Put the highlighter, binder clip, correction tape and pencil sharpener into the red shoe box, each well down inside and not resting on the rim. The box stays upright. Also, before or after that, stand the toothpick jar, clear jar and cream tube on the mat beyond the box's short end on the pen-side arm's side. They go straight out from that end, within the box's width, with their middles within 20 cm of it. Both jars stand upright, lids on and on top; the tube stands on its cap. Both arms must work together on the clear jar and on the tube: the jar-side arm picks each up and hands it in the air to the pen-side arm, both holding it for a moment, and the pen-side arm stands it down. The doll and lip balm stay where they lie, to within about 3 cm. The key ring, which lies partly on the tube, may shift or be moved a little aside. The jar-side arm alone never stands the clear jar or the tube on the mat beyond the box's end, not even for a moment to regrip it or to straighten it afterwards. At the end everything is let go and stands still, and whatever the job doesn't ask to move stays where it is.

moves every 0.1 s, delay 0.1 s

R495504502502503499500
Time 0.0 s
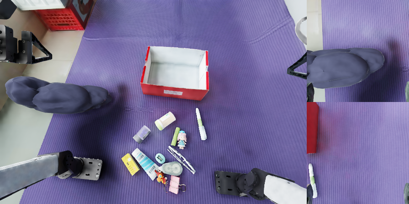C566 R591564299501591542600501496098 L418564317507588547599498489098

R490507504505506498500
R475524500504505499500
R464535496505504499500
R456547491503503501482
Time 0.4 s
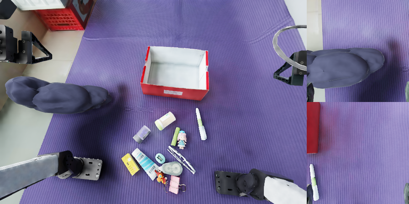C566 R585571299501591542600500497098 L418564317507588547599498489098

R453552491502503501482
R452553491501503502467
R451553491501504503476
R450552488501503503477
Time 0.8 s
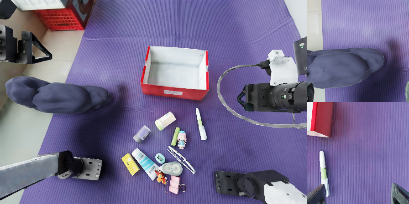C566 R567591292498593537600500503065 L418564317507588547599498489098

R447552485501503503489
R451546484501502503494
R457541485501501502500
R473531490500501500500
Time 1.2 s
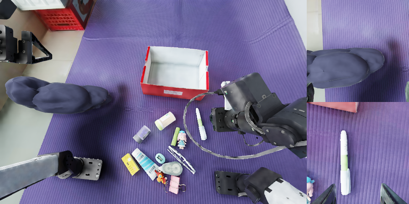C566 R550610284495595532599501511048 L418564317507588547599498489098

R485525491499500498500
R495513497
R500506499
R502501501
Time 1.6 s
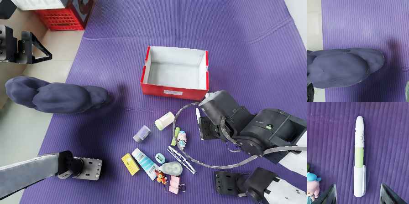C566 R544618281495595530599501513048 L418564317507588547599498489098

R503500500
R503501500
R503501499
R504501499
R504501499
R504501499
R504501499
R504501499
R503501499
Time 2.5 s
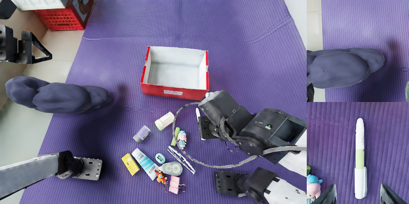C566 R544618281495595531599501512048 L418564317507588547599498489098

R503501498
R502501498
R502502498
R502501498
